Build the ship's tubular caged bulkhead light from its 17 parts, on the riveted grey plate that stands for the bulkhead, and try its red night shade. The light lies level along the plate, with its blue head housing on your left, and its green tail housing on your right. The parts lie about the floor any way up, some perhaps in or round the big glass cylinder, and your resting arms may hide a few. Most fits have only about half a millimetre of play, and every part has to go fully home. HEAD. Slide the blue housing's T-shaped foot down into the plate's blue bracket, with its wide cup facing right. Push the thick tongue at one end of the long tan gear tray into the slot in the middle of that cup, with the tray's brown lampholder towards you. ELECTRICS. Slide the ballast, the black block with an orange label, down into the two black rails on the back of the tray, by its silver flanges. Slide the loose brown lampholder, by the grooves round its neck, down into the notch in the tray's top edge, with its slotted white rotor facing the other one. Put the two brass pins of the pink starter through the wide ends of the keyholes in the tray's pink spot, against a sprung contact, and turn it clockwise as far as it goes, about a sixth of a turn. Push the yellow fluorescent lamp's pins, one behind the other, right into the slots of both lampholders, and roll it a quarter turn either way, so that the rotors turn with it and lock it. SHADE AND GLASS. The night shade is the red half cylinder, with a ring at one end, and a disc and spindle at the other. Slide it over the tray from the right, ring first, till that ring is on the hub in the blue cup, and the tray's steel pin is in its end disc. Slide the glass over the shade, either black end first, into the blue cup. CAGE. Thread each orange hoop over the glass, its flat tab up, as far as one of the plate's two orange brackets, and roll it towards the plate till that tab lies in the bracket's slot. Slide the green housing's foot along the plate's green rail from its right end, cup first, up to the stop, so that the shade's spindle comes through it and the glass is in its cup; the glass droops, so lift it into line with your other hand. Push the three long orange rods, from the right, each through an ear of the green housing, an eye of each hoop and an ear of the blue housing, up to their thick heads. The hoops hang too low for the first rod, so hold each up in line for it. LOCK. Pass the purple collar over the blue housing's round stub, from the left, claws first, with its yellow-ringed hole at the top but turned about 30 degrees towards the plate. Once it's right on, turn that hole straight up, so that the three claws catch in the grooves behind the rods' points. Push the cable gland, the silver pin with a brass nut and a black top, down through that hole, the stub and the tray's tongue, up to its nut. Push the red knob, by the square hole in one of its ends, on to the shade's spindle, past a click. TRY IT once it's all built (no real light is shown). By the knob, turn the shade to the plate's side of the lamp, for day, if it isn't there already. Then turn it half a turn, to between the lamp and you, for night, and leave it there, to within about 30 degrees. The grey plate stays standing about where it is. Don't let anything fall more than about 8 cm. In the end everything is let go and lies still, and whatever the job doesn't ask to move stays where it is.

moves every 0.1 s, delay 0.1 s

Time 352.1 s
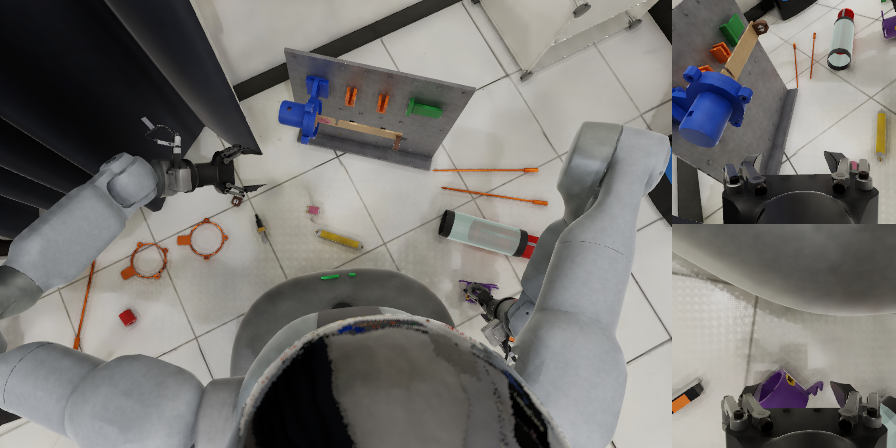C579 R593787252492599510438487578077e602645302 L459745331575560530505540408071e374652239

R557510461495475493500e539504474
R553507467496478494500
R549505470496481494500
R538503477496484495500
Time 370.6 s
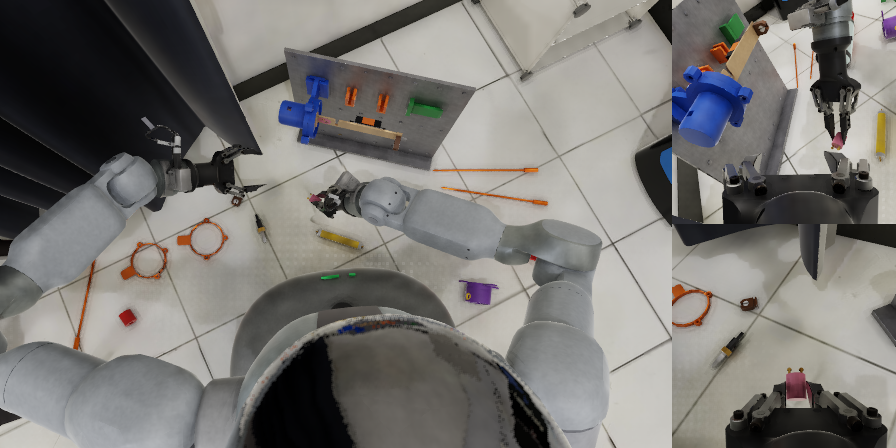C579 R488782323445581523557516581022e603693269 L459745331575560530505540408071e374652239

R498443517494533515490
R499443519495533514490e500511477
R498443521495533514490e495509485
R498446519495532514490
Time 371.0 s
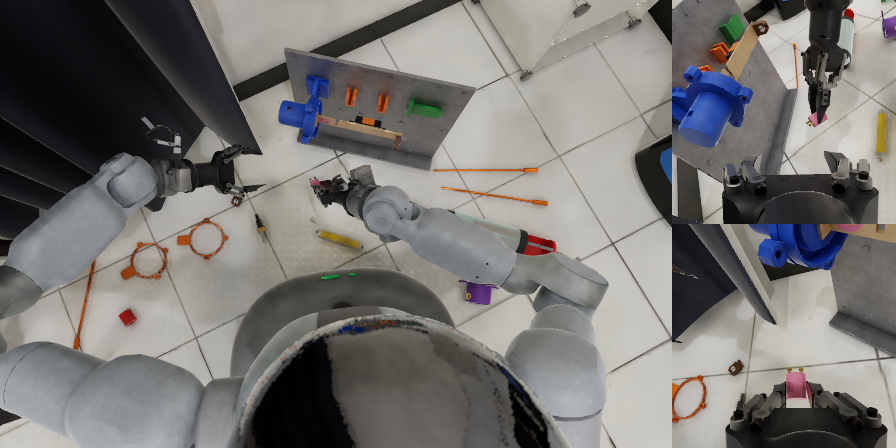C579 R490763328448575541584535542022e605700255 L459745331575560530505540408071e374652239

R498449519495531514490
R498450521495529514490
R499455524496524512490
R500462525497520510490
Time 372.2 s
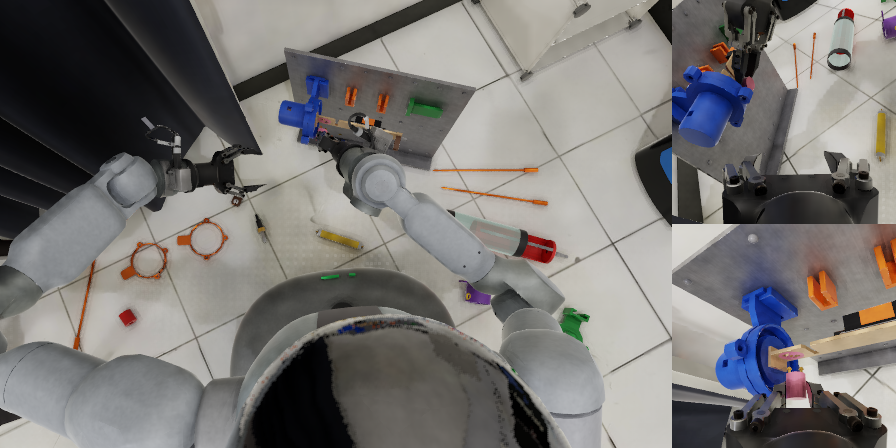C579 R494738349463571560580557482022e590708254 L459745331575560530505540408071e374652239

R498494503
R498494503
R498495503
R499497502
R499498501
hold
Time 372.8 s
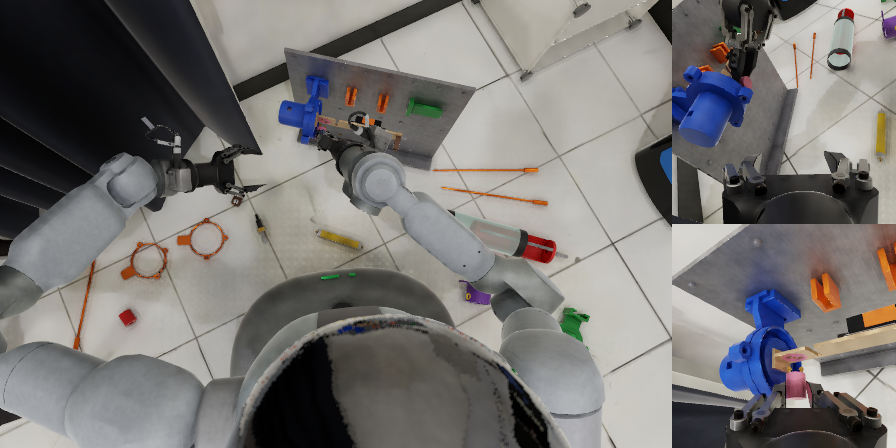C579 R494737350462570560580558483022e590708254 L459745331575560530505540408071e374652239

hold
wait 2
R501500502501501500490
R502501504502501501490
R502502503
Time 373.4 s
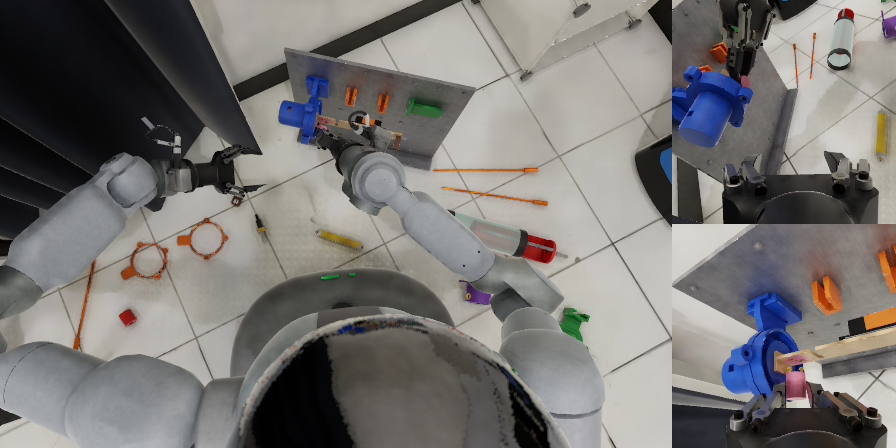C579 R493736351462569561579559483022e590708254 L459745331575560530505540408071e374652239

R505505503501501500490
R505503503
R504504501
R503503501
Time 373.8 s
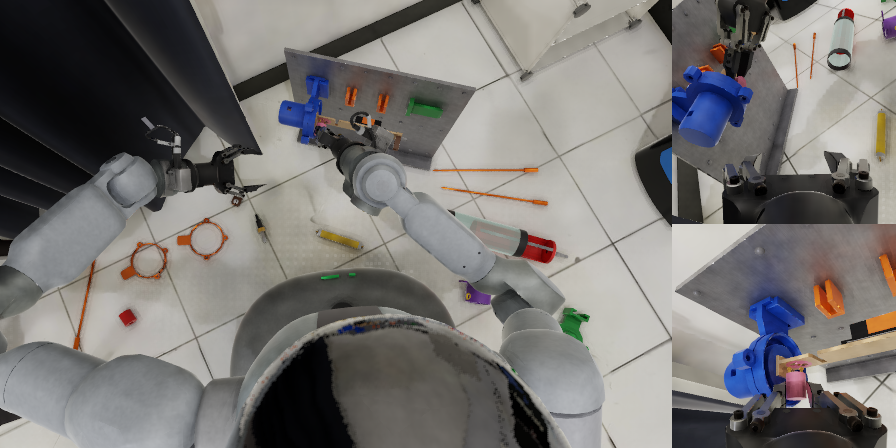C579 R494736352461568562578560483022e590708253 L459745331575560530505540408071e374652239

R503503500
R502502500
R502502500
R502502500
R502502500
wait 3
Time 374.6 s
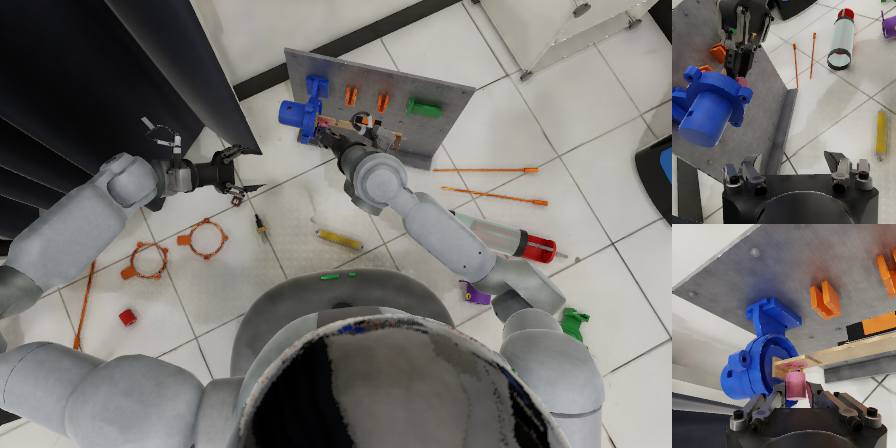C579 R495737352462568562579559483022e590708253 L459745331575560530505540408071e374652239

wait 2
R500500501
R500500502
R500500503
R500499503
R500498503
R500498504
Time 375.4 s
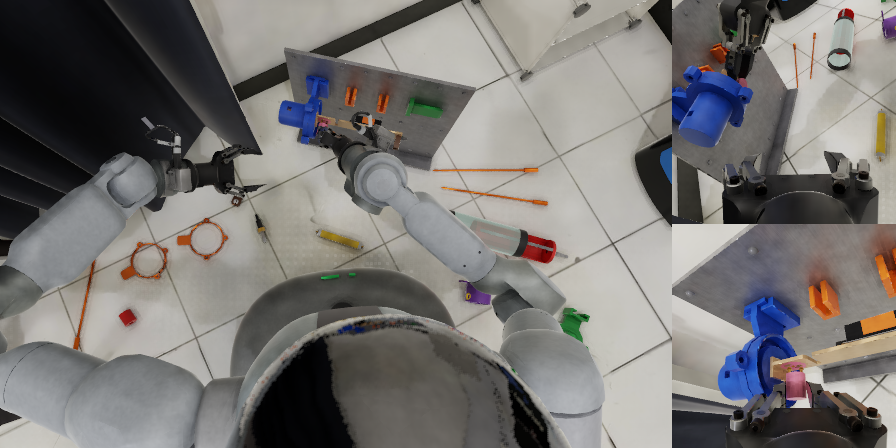C579 R495737352462568562579559483022e591708253 L459745331575560530505540408071e374652239

R501498504
R501497505
R502497506
R502497507
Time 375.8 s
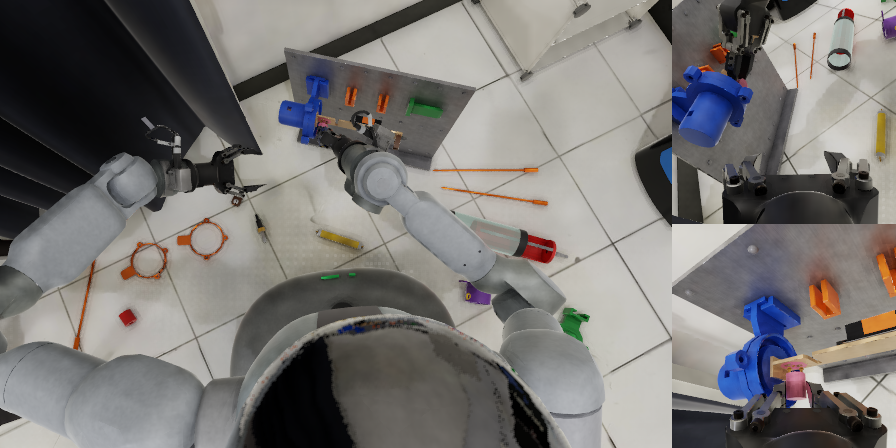C579 R494738352461569562579559483022e590708253 L459745331575560530505540408071e374652239

R503496508
R503496508
R504496508
R504495508
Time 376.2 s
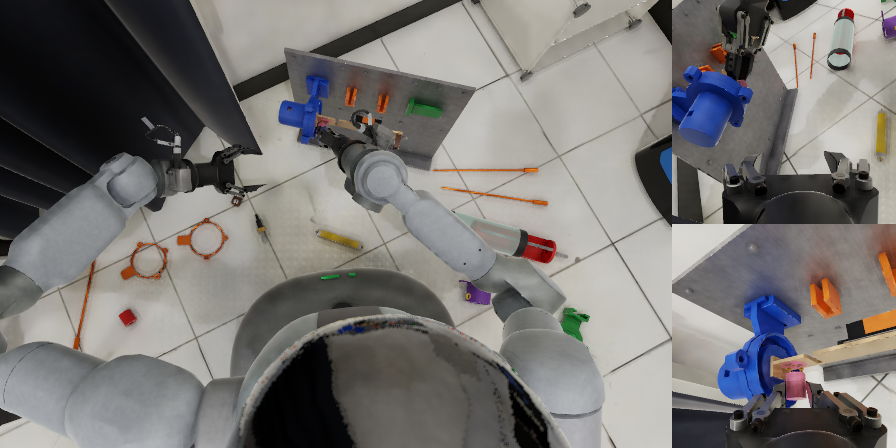C579 R494738353461569561579559483022e591707254 L459745331575560530505540408071e374652239

R504495508
R504495508
R504495508
R504495508
R504495508
R504495507
R504495508
R504495508
R504495508
R504495508
R503495504
R503495501502500500490
R502495499
R502496497
R501497497
R500497498
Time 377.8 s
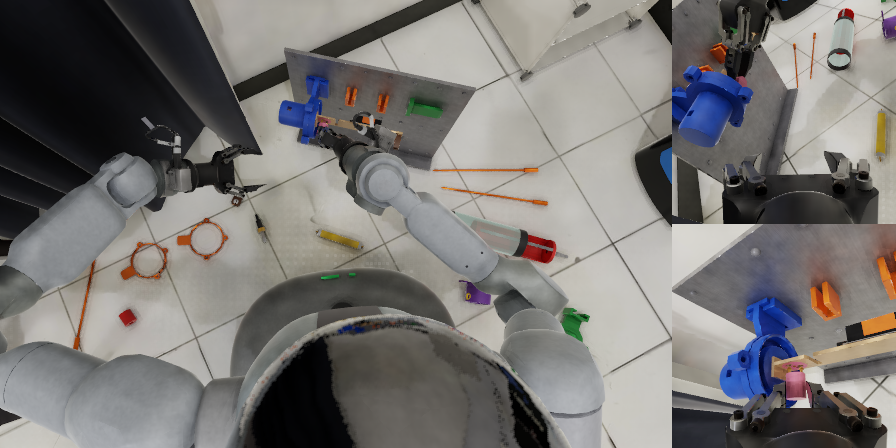C579 R495736352461568562579560485022e591707253 L459745331575560530505540408071e374652239

R500498500
hold
R500499501
R500499502
R500499502
hold
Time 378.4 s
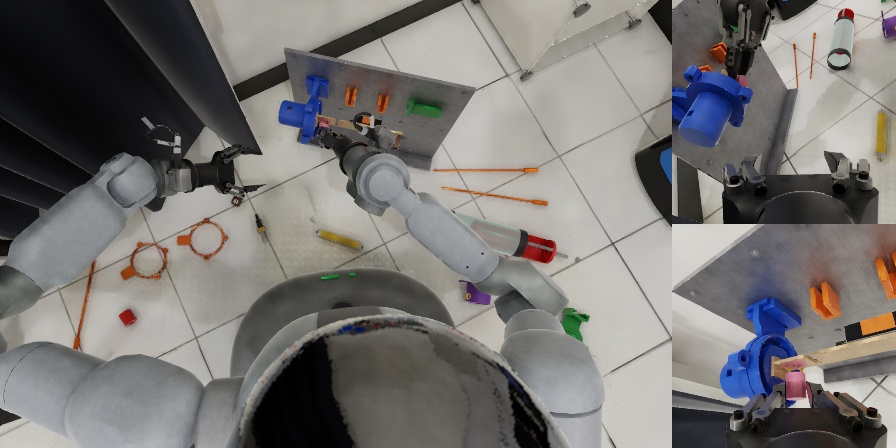C579 R495736352461568562579559484022e592707253 L459745331575560530505540408071e374652239

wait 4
R499499501
hold
R500500501
R500500502
R500500502
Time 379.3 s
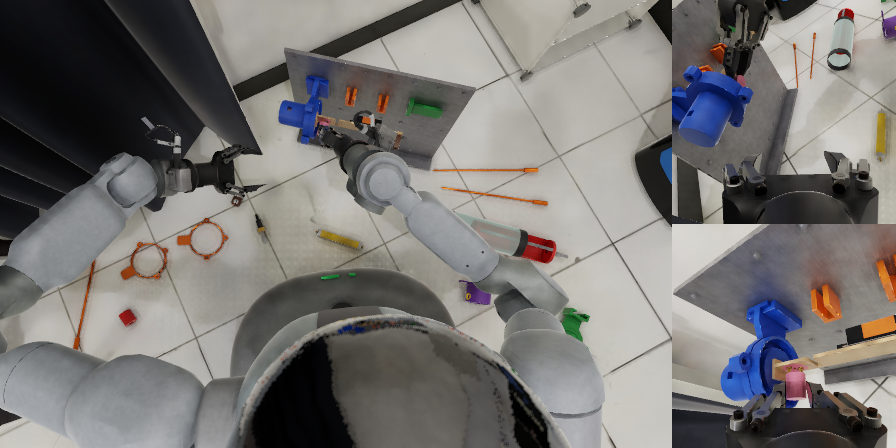C579 R495736353461568562579560484022e592707253 L459745331575560530505540408071e374652239

R500499502
R500500502
R501500503
R501499503
R502499504
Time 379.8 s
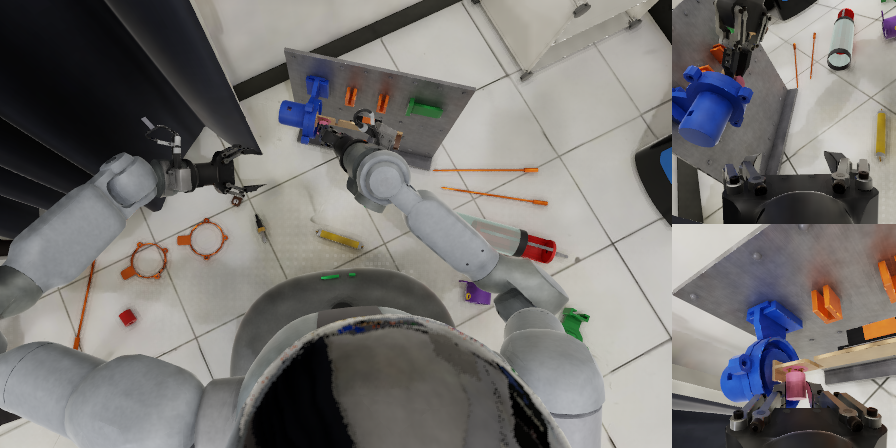C579 R495736353461568562579560484022e591707254 L459745331575560530505540408071e374652239

R502499505
R502499506
R503499506
R503499506
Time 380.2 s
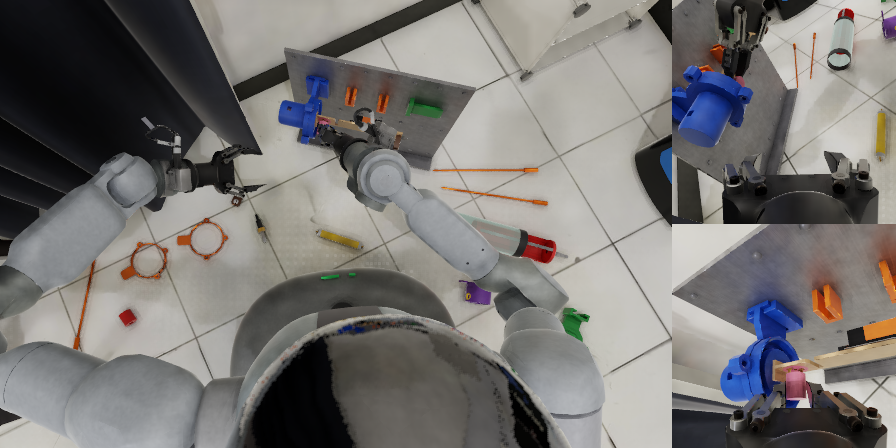C579 R495736353460568561579560485022e591707254 L459745331575560530505540408071e374652239

R503499506
R503499506
R503499506
R503499506
R503499506
R503499506
R503499506
R503499506
R503498506
R503498506
R503499506
R503499506
R503498506
R503498504498499501490
R502499502496497502490
R502499502497499501490
R502499501
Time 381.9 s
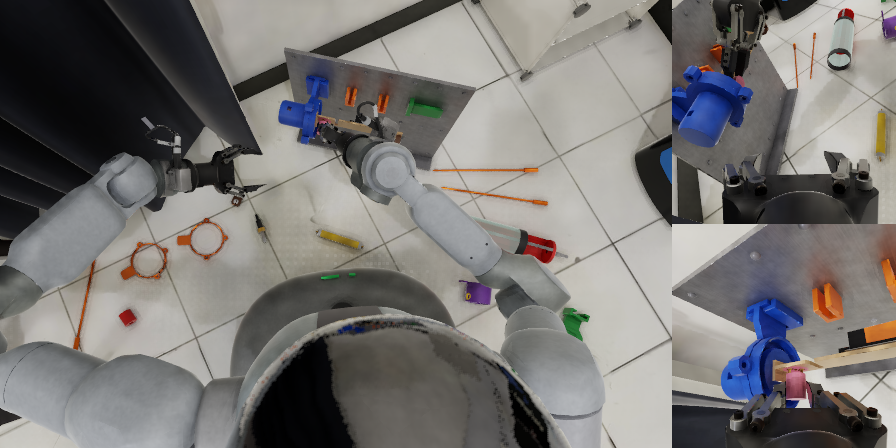C579 R495736353458570558578560484022e592706255 L459745331575560530505540408071e374652239

R502499502
R502499502
R502499503
R502499504
R503499504
R503499504
R503499505
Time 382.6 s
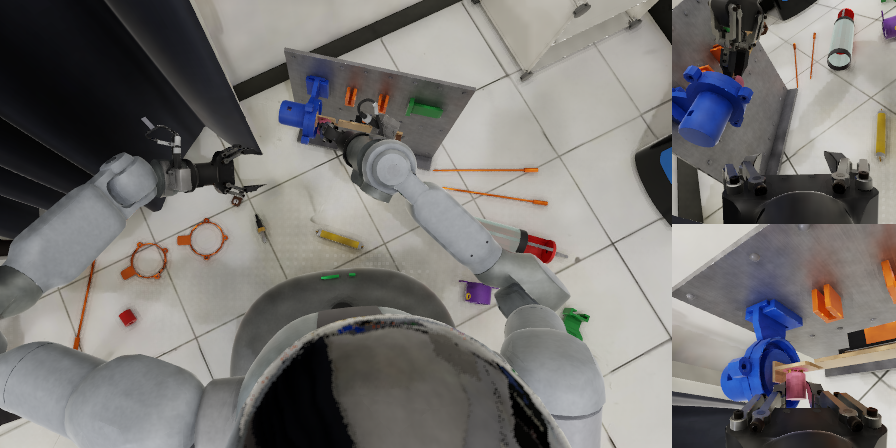C579 R495736354458570557578560484022e592706256 L459745331575560530505540408071e374652239

R503499505
R503499505
R503499504
R501499502
R501499502
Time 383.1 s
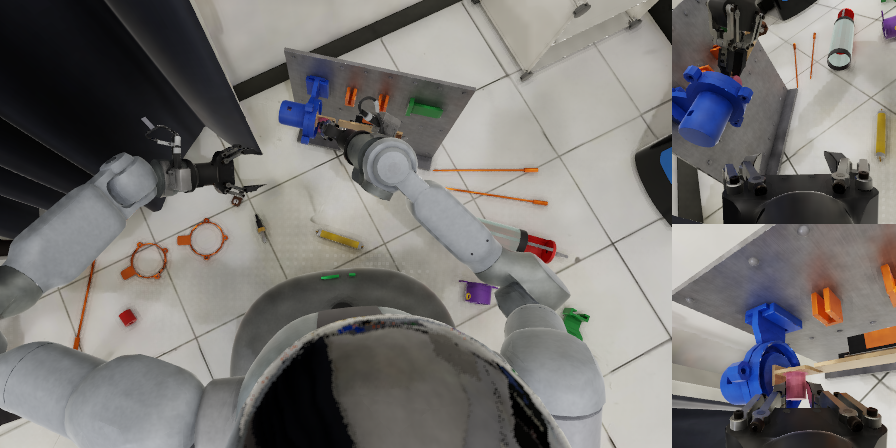C579 R495736355458570557578560484022e593706254 L459745331575560530505540408071e374652239

R501499502
R501499502
R501499502
R501499502
R501499502
R501499501
R502499501
R502499502
R501499502
R501499501504500511490
R500499501507500522490
R504501501507500528490
R504500501507500530490
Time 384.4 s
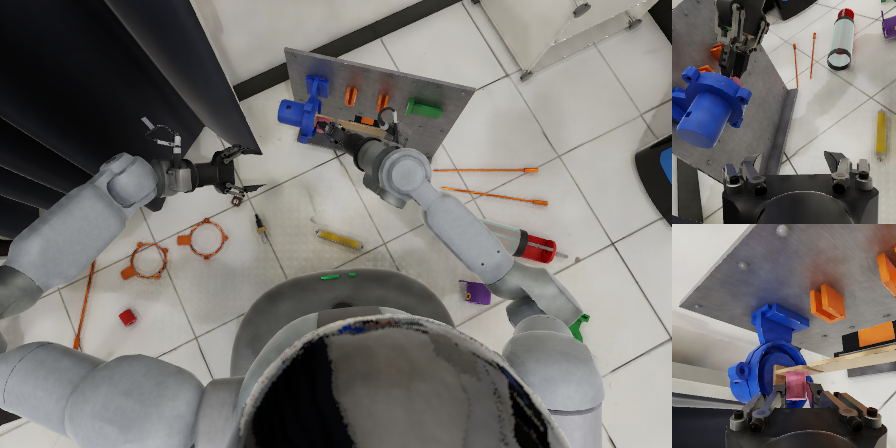C579 R495736355440552561559580489022e598707245 L459745331575560530505540408071e374652239

R505500500507501530490
R504500500507501530490e494507469
R503501500507501531490e484510478
R501501501507501531490
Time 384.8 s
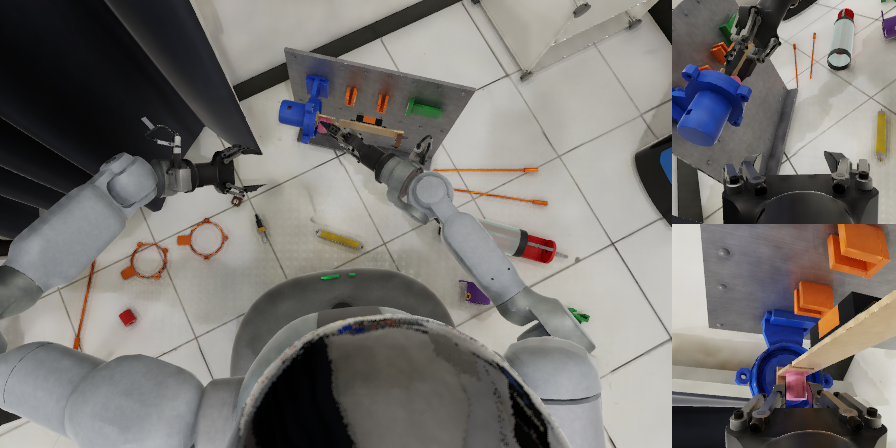C579 R496736355425514564517598499021e599708234 L459745331575560530505540408071e374652239

R501503501505501526490
R500503501504501521490
R499502501502500512490
R498502501500500504490
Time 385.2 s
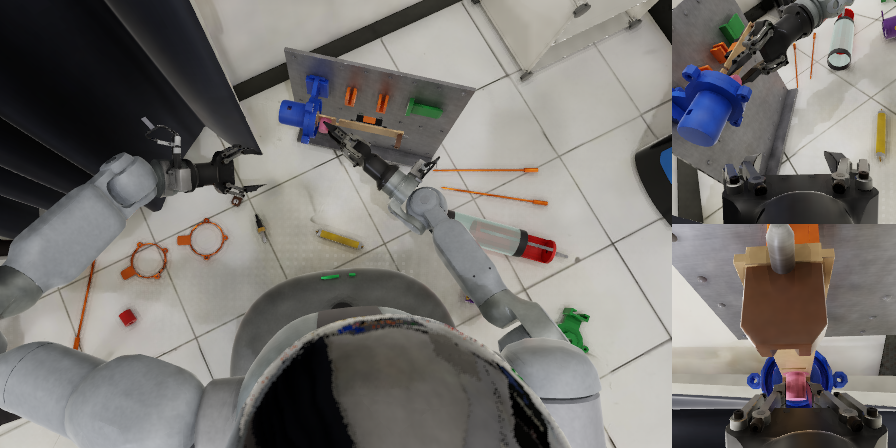C579 R497737354424489564489599505022e593711233 L459745331575560530505540408071e374652239

hold
hold
hold
R499500501499500500516 L499513497503506505473
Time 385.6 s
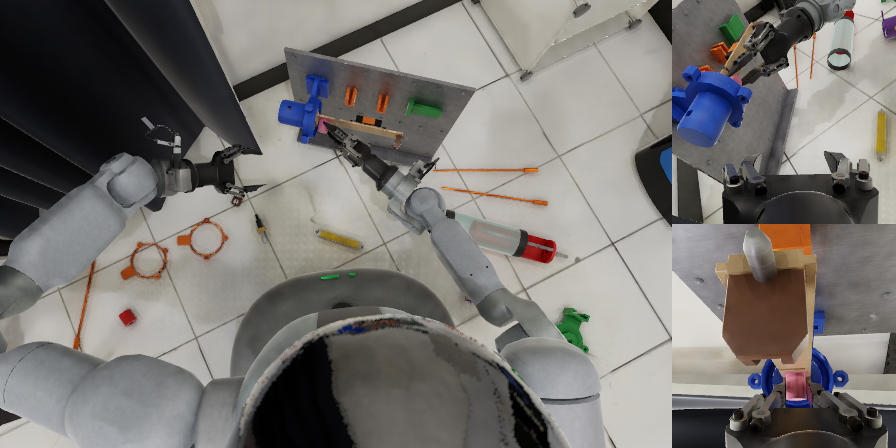C579 R497737354424487564487599505022e592711233 L459745331575560530505540408071e374653239

R499500501499500500516 L498526494505513509473
R508501493500501500513 L497538492507519513481
R516503482 L493545493510523516495
R526507474e526490481 L490544494510526516500
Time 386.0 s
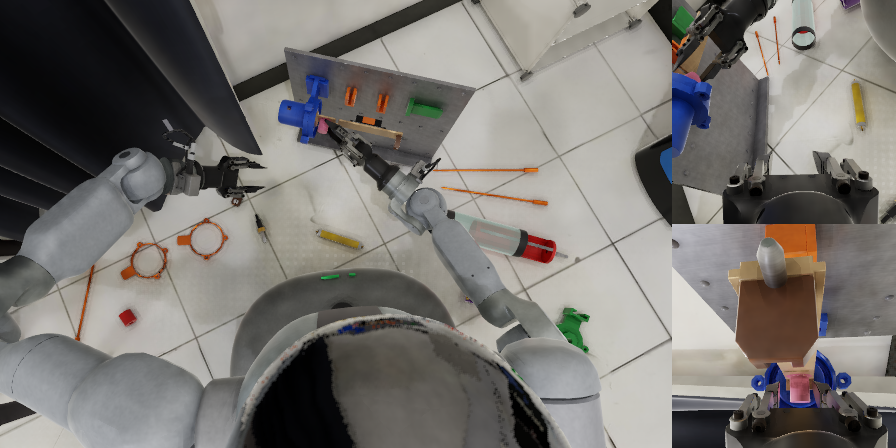C579 R500737352425487565487599505036e595710231 L458760328568571517472547417045e377657245

R531505471e530487480 L488541495510526516500e515519517
R534500465505501496500 L485536498510525515500e514517514
R537494461510504493500 L487532497509525513500
R539488462514506486500 L485528500509524513500
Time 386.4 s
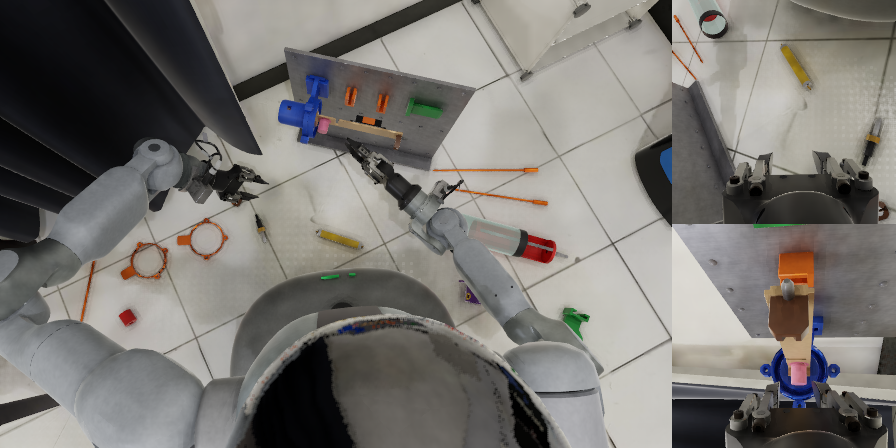C579 R512737342426485566491599511036e605705222 L453773326556583505436547439045e382663251

R539484463517508480500 L484526500508523512500
R540483465516506475500 L484523500507523512500
R539488466512505472500e537456463 L483522501506522512500
R541493469508503469500e539448468 L483519503506522511500
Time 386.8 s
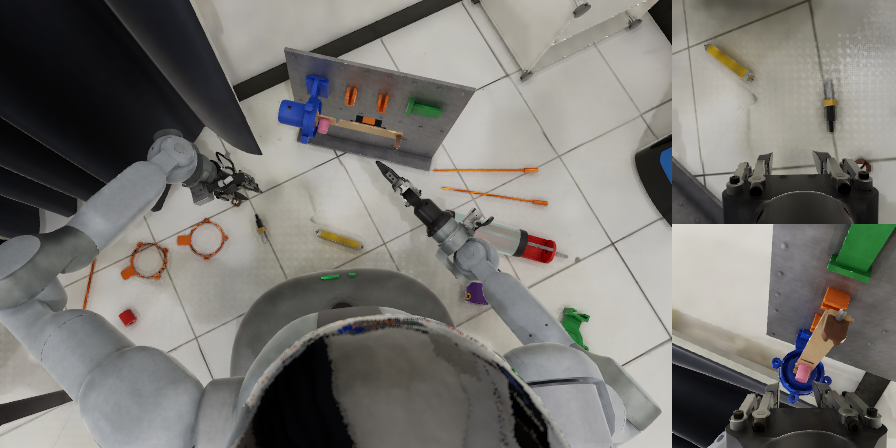C579 R529732329430492571523591534036e620692208 L446784326539592498411537472045e386665258

R541497471504502468500 L481519503506523512500e510489523
R542500475501501468500 L478518503506524513500
R540504475498500468500 L477517504505525513500
R535507479496499471500 L476515504504523512500e511488521
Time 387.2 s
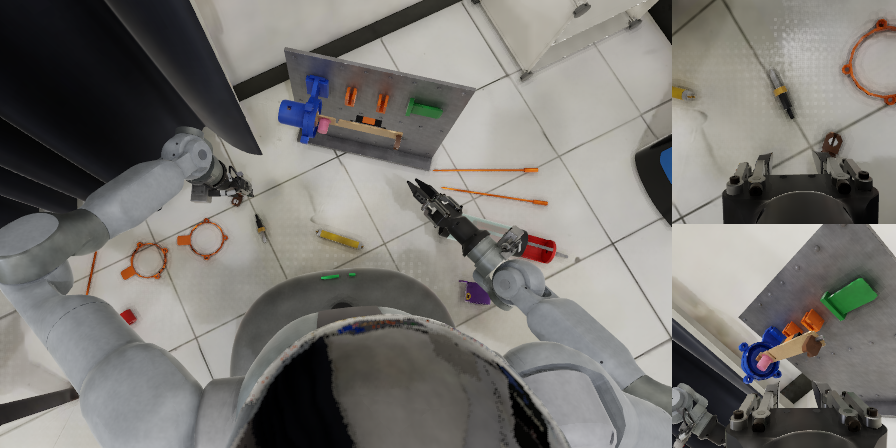C579 R551734317438524575568564536036e637667201 L438792327518598495402518513045e391662266

R529507482495498474500e522447509 L475513507505522512500
R522506487496498480500e514463507 L479510505504517510500
R516504491496499486500 L486507503502513507500
R508503495497499493500 L494503503501507503500e507490513
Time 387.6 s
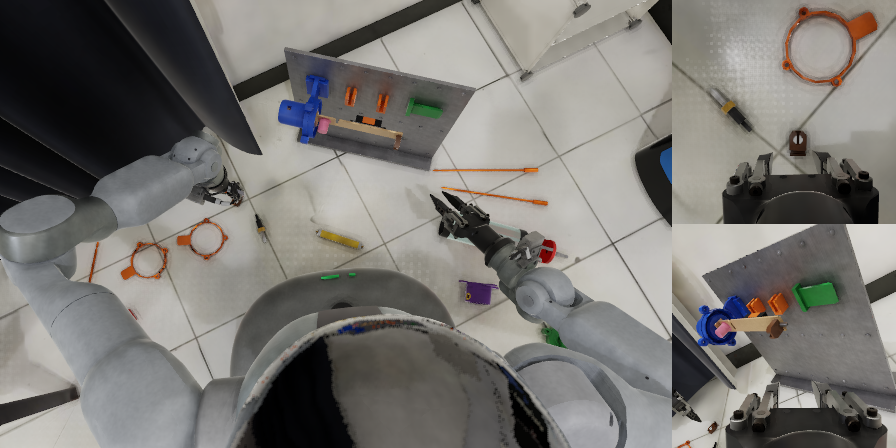C579 R561736313447543573583544534036e645650203 L430796329503600497407504537045e393659272

R499500497 L498501502e505491510
R498502497 L498500501
R498503496
R498503496
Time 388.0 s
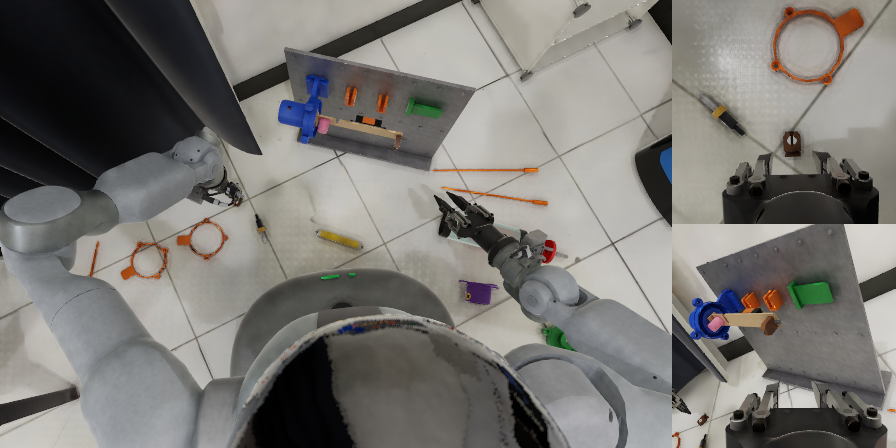C579 R562736313448546572584541535036e646647204 L429796329501600498408502540045e395657275

R498503496
R499502497
R500501498
hold
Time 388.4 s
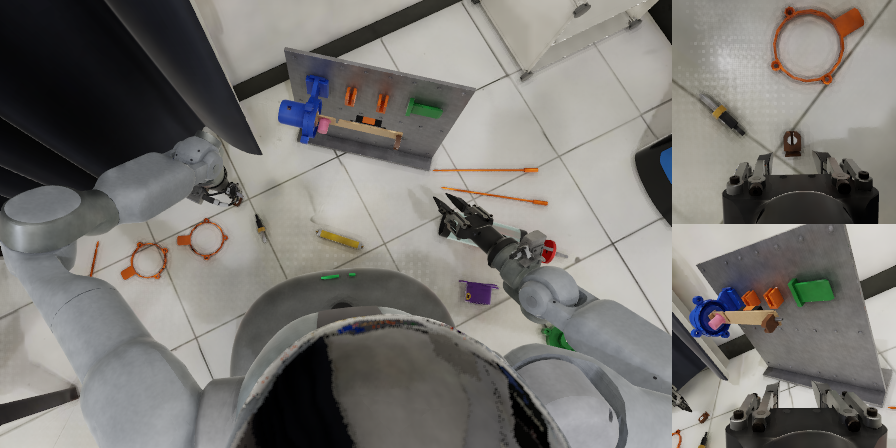C579 R561736312448547571584542534036e646647204 L429797329501600498408502540045e395657275

hold
hold
L500513501500499501500
L500527502500498501500
L499531499
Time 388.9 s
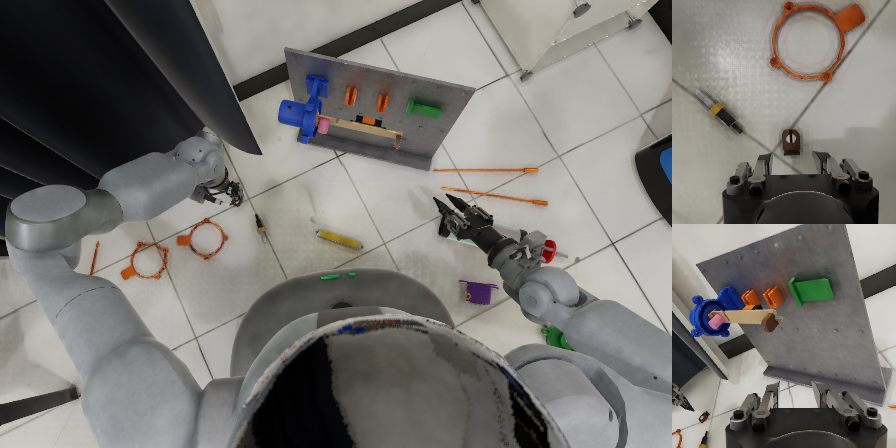C579 R561736312448547571584542534036e646646204 L430800330501600498408502539045e397659276

L495528499e520511512
L495522500e518505512
L495517500
L496512501
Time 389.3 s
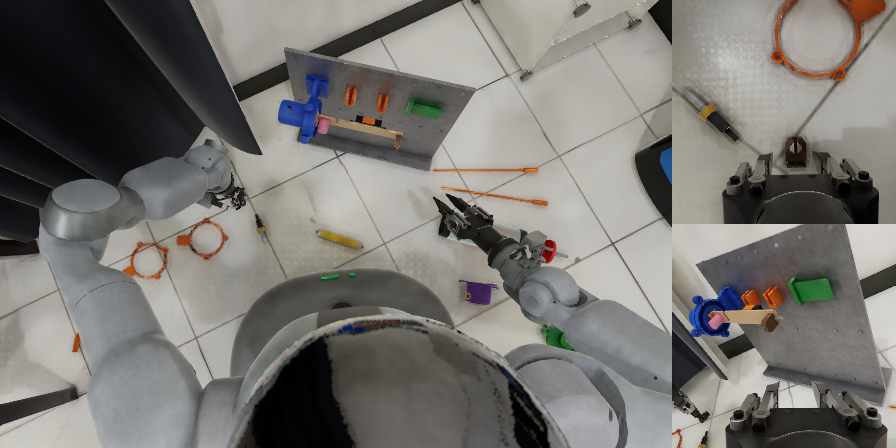C579 R562736312448547571584542534036e646646204 L430810330501600498408502539045e404664280

L497511499
L499508499e510501507
L499506499e509498508
L498502500500500501460
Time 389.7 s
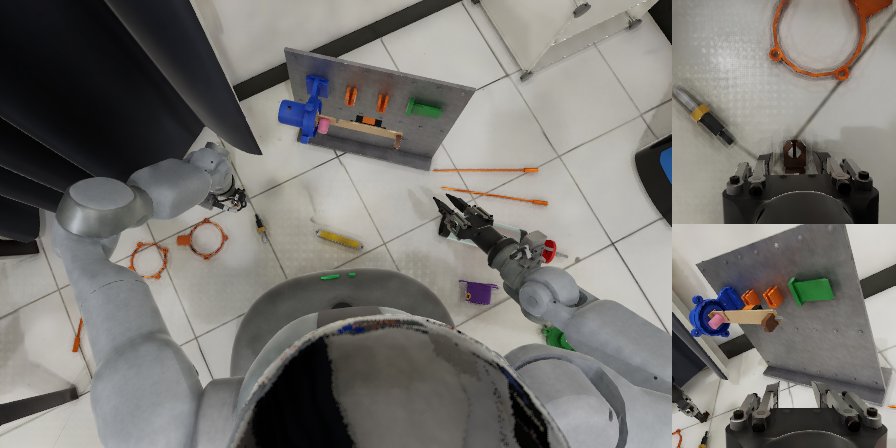C579 R562736312448547571584542534036e646646204 L429814330501600498408502538045e407665281

L498500501500500501460
L499500500500500501468
L499500500500500500475
L499500499500500500475
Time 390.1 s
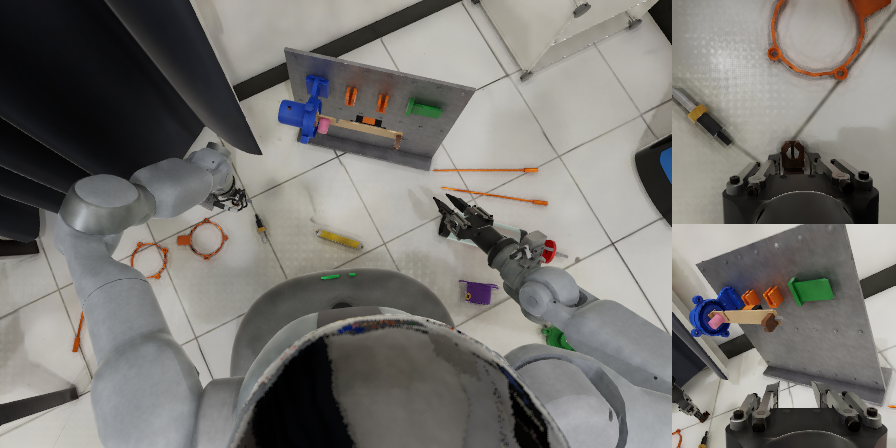C579 R562736312448547571584542534036e646646204 L429815330500600498408501538025e408665282

L499500499500500500475
hold
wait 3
L509496499500494500490
L517492497500488500490
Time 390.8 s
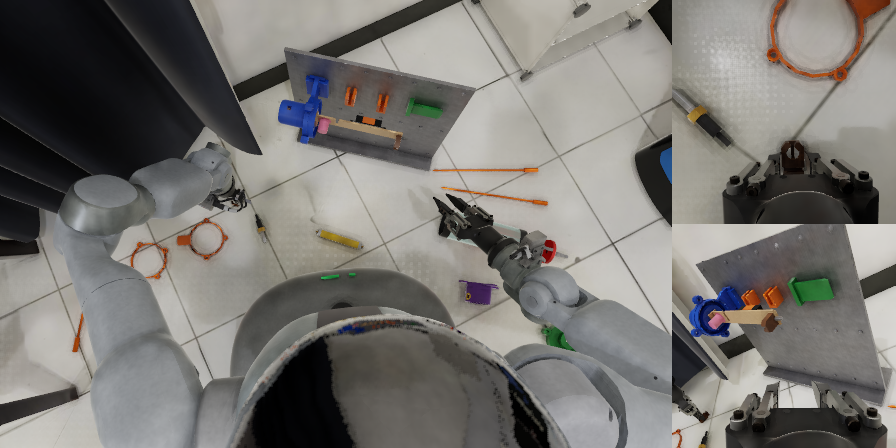C579 R562736312448547571584542534036e646646204 L429814330499600498406500535025e408665282

L529489495500484499490
L532488493499482499490
L538487492499479499490e501499501
L540485493500476499490e501500501
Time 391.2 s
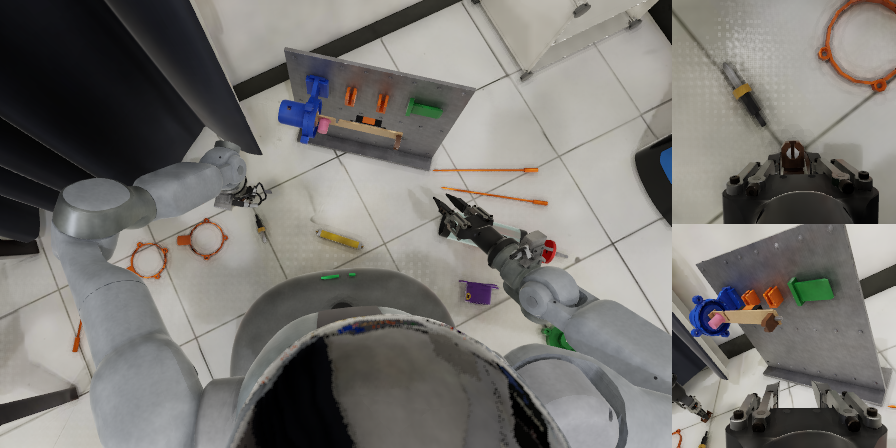C579 R561736312448547571584542534036e646646204 L438810329500600498401500511025e406666281

L546483492500474499490
L550483491500470499490
L553485489500469499490
L554485490500469498490
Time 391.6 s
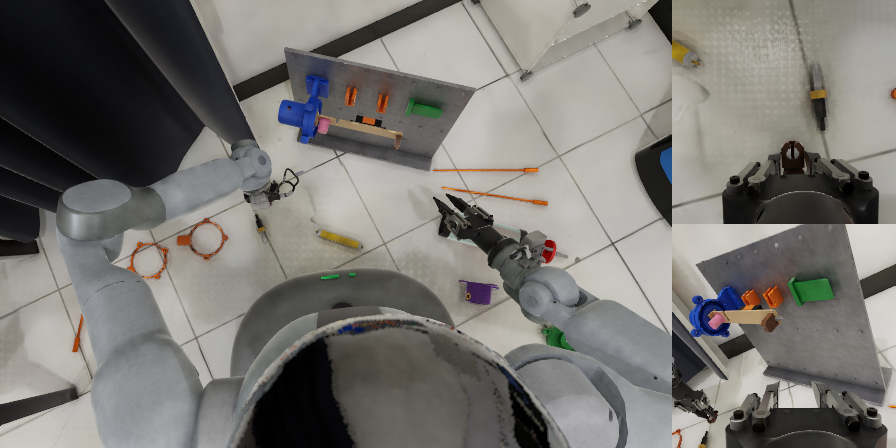C579 R561736312448547571584542534036e646646204 L457802326500600499408500462025e409669280

L554490489500469498490e514524493
L553494490500469499490e519528492
L545512489499475498490
L534526494500482499490
